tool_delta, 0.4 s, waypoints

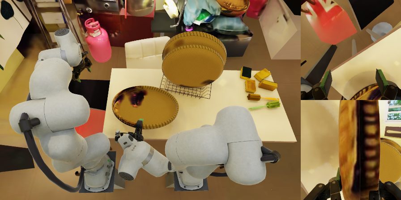R -38 973 377, 14 47 87, 6 -88 46, 47. L -399 924 674, 0 100 0, 57 0 82, 87. Camera 1193, 1 88 48, 100 -2 0

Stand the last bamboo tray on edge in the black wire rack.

R519668535553498505460 L500500500500500500501
